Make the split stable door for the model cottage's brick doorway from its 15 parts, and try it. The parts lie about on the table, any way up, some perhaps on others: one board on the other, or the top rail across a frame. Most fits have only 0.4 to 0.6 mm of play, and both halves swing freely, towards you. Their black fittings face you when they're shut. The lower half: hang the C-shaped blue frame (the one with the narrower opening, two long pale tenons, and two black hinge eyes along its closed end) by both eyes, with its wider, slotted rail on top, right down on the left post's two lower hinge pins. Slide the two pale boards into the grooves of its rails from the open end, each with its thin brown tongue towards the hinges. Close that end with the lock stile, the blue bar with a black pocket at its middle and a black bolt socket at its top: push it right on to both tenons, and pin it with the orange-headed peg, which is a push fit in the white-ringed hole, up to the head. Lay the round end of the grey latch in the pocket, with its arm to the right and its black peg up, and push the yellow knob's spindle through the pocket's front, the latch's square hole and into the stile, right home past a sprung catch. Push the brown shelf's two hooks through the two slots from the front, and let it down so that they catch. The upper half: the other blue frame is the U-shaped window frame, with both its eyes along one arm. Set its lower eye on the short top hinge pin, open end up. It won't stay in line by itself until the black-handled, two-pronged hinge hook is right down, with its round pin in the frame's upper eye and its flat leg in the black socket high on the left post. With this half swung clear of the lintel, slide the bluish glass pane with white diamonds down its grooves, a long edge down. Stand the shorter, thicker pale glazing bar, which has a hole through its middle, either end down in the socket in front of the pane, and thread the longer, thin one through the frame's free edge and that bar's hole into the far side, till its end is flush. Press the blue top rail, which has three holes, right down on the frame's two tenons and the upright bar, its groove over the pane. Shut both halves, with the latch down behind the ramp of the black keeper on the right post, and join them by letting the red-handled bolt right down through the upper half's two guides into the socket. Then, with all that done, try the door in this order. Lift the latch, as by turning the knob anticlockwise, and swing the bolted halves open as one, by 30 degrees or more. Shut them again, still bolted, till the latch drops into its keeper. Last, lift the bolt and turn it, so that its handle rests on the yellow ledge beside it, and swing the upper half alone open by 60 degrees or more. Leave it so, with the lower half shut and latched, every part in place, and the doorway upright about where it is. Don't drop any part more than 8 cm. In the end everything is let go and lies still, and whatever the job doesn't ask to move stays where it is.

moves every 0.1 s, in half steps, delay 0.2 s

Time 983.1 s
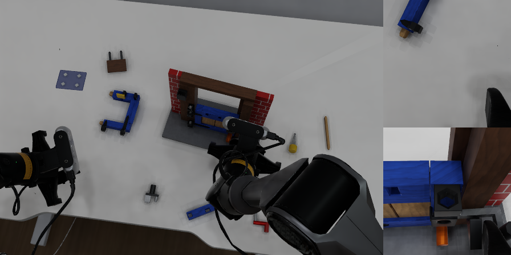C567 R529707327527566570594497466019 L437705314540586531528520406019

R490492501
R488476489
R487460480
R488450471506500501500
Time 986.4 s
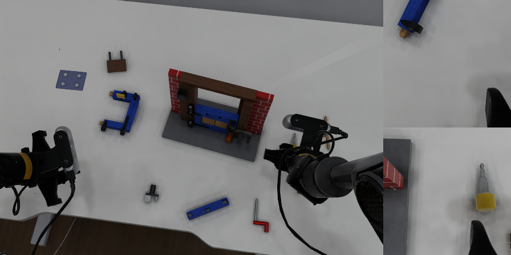C567 R554708322514585551596500473037 L437705314540586531528520406019

hold
hold
hold
R501506506510502499500
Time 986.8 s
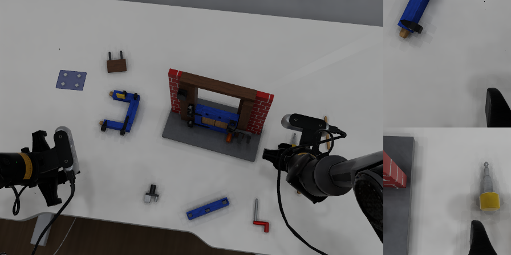C567 R553709322513586550596501473037 L437705314540586531528520406019

R501512510518502498500
R502516516525502494500
R504516514529500492500
R504518516523500493500
R506520517516500496500
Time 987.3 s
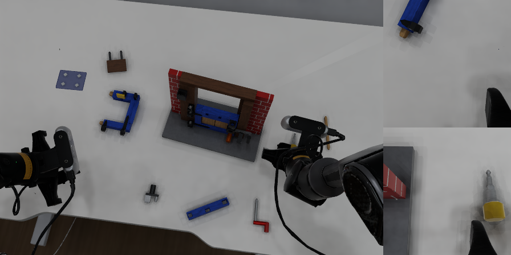C567 R554711324515581557596502472037 L437705314540586531528520406019

R506518517510498497500
R507514521506500499500
R505504520506500499500
R504498514
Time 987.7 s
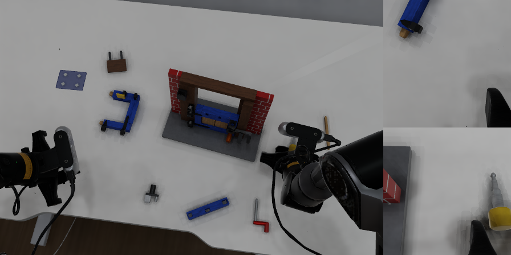C567 R554716326516577562596502473037 L437705314540586531528520406019

R503494508506500497470
R503494506506500497470
R503494506506500497484
R501494506504500499493
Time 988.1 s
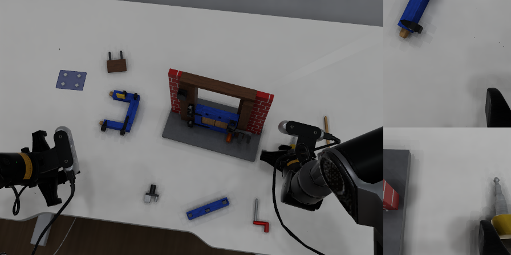C567 R554717327516577562596502473020 L437705314540586531528520406019

R501494504504500499493
R500496502502500500493
hold
hold
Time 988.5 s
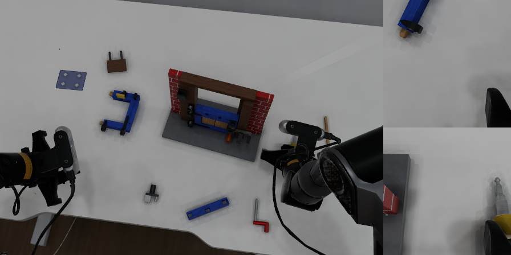C567 R555716327517576563596502473016 L437705314540586531528520406019

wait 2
R500478500
R502458498
R505460463
R510474426
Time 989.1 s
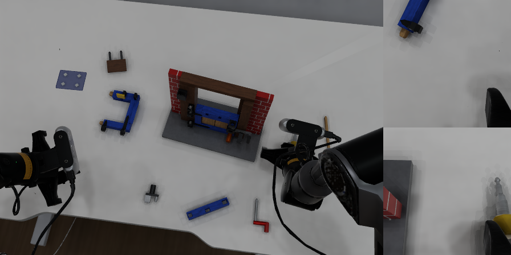C567 R554714329516574565596503473016 L437705314540586531528520406019

R468482428503502495490
R421476454513502492490
R389470473519504491490
R381474474517506492490
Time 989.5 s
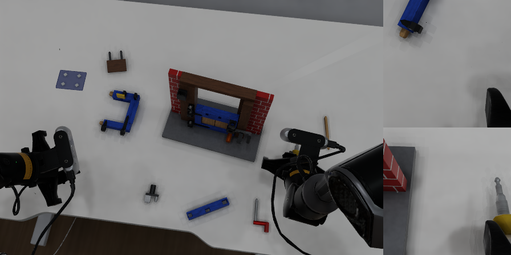C567 R551709320516574566597502474016 L437705314540586531528520406019

R385484459511508492490
R389492443505508493490
R402500461501506494490
R411504486497506496490
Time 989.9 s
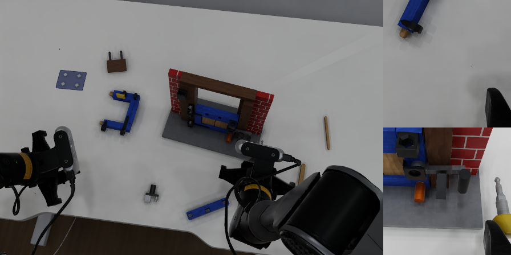C567 R528704314520565573596501474016 L437705314540586531528520406019

R441504522497504496490
R461504542
R488504546
R507504548
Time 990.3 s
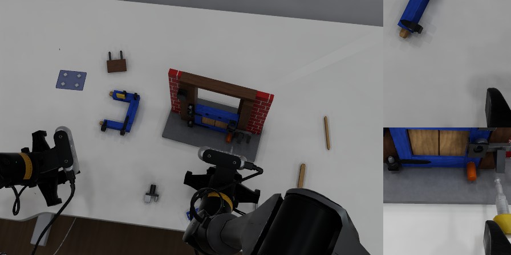C567 R515704314521565573596500472016 L437705314540586531528520406019

R510506529
R506508513
R496508503
R494508501
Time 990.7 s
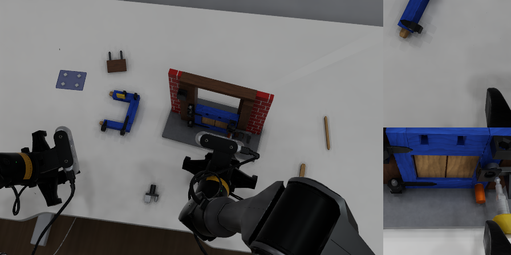C567 R516704320524564573595499470016 L437705314540586531528520406019

R494508501
R494508501
R496506501
R498504502
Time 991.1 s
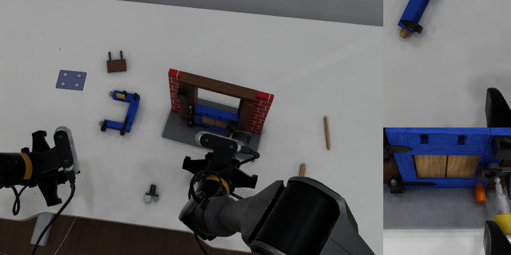C567 R516704320524565572596498470016 L437705314540586531528520406019

hold
hold
hold
hold
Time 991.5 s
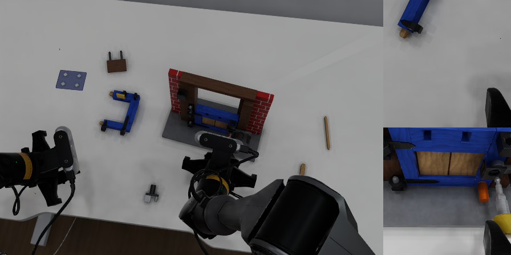C567 R515705321523566572596498471016 L437705314540586531528520406019

R503500504504500497490
R507502509505498493490
R508500511505500493490
R508496511505502495490
R508492511506502497490
R508492511
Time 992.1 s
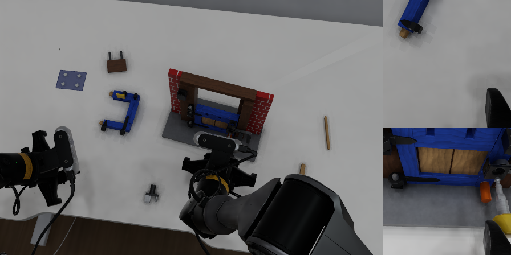C567 R515706321523565573596497473016 L437705314540586531528520406019

R510494511
R510494511
R507494509
R507496507
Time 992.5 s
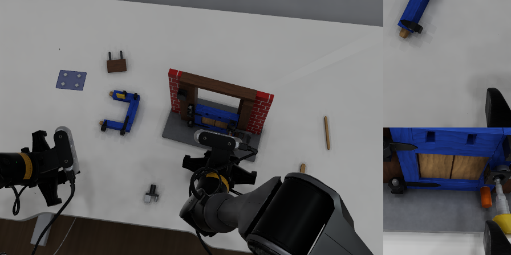C567 R516706322523564573596497473016 L437705314540586531528520406019

R507496505
R506496503
R506496503
R506496503
R506496503
R505496503
R505496503
R505496503
R505496503
R505496503
R505496503
R506494501
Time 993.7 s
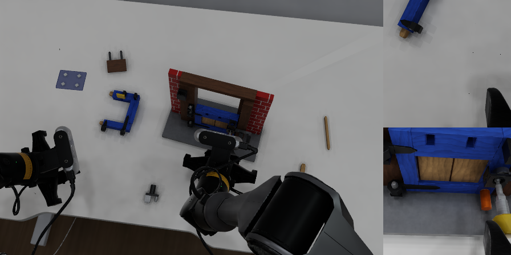C567 R516706323523564573596496473016 L437705314540586531528520406019

R506494501
R506494501
R506494501
R506494501
R506494501
R506494501
R506494501
hold
R497502496
R497504496
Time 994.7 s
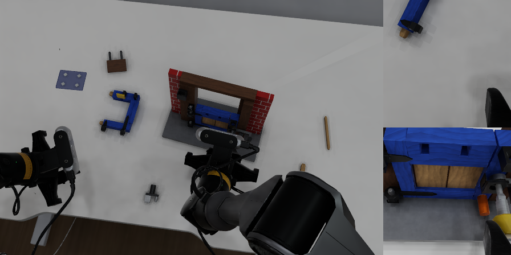C567 R517705324524562574596496472016 L437705314540586531528520406019

R497504496
R497504496
R497504496
R498504498
R498504498
R498504498
R498502498
R496504499
R496504499
R496504499
R494506499
R494506499
R494504501
R494504503
R497504505
R497504506
R497504508
R497504506
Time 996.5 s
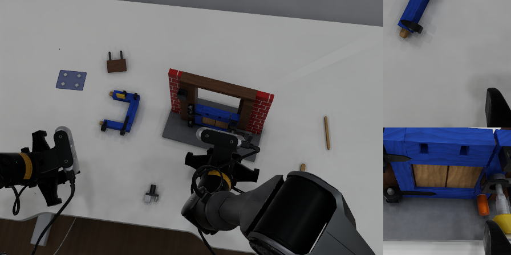C567 R517705324524563574596496472016 L437705314540586531528520406019

R497502505
R497502505
R497502505
R497502505
R497502505
R499502504
R499500504
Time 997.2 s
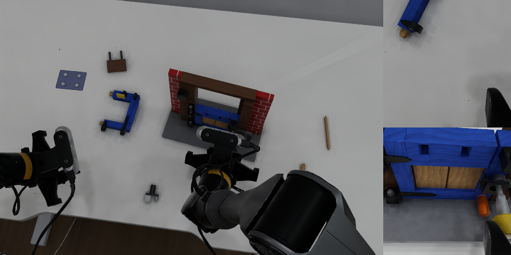C567 R517705324524563574596496472016 L437705314540586531528520406019

hold
hold
hold
hold
hold
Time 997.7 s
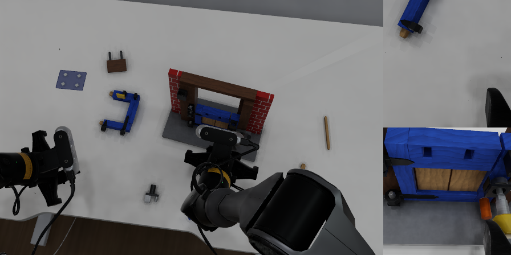C567 R517705325524563574596496472016 L437705314540586531528520406019

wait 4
R500500502498500498490
hold
R501500506
R501500508498500498490
R499500508
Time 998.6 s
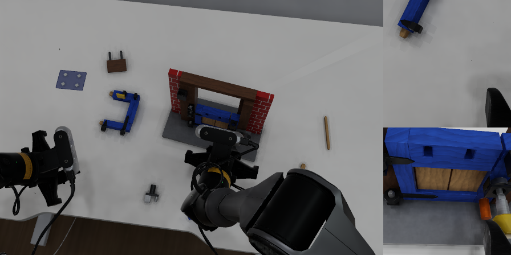C567 R517705325524563574596495473016 L437705314540586531528520406019

R499500506
hold
R499500506
R501498510500502500490
